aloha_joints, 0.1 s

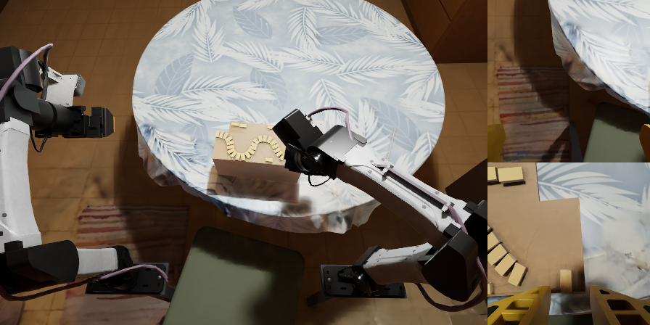R joints 42 79 69 -58 20 48, 266 -148 178, 48 -2 -87, -16 -98 -6, 27. L joints 13 77 98 -83 8 10, 279 354 305, 48 -2 -88, 1 -100 3, 94. Camera -112 -23 841, 48 3 -87, 2 -100 -2
[0.227, 1.350, 1.711, -1.453, 0.134, 0.183, 0.99, 0.727, 1.382, 1.201, -1.018, 0.355, 0.845, 0.29]

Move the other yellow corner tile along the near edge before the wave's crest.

[0.227, 1.350, 1.711, -1.453, 0.134, 0.183, 1.00, 0.720, 1.371, 1.198, -0.997, 0.351, 0.824, 0.29]
